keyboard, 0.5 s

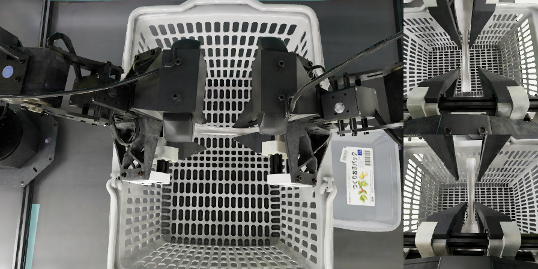R 29 457 116, -69 72 3, 4 0 100, 9. L -27 456 113, 61 79 -4, -6 -1 -100, 32. Camera 793, -5 97 24, 100 5 0

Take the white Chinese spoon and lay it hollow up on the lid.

R> d12 s3 x9 L> a41 r29 w6 q2
